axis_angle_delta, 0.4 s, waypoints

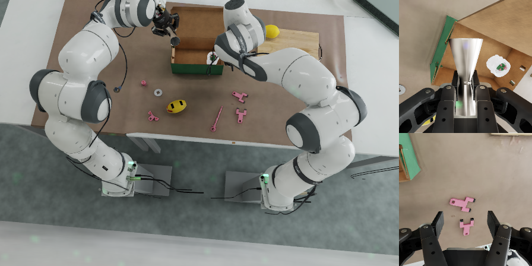R 456 -157 161, -15 -23 -96, -4 -97 24, 68. L 581 167 203, 6 -30 -95, 45 -84 30, 20. Camera -141 -8 1182, 26 1 -97, 8 -100 1

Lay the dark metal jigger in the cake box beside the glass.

right position: -3.7 -3.3 0.8; rotation: 0.16 -0.22 -0.96 27.6; gripper: 7.0
left position: -0.5 -6.6 -4.3; rotation: 0.64 -0.43 -0.64 25.8; gripper: 0.0
